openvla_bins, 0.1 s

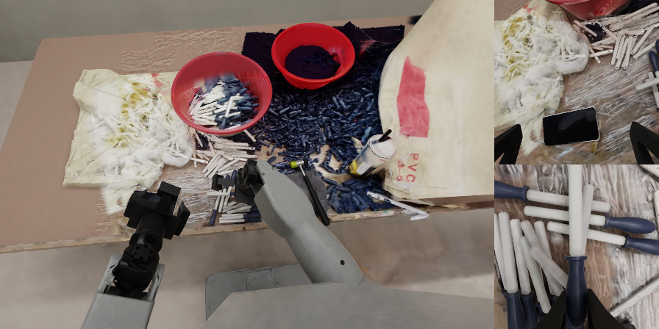R -19 96 807, -22 36 91, 6 -92 38, 17. L -213 90 621, -8 -44 89, 88 39 27, 89. Base. Head -6 66. Camera 841, 0 -41 -91

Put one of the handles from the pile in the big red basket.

128 116 113 136 125 125 8 128 128 128 128 128 128 253 128 128 128 128 128
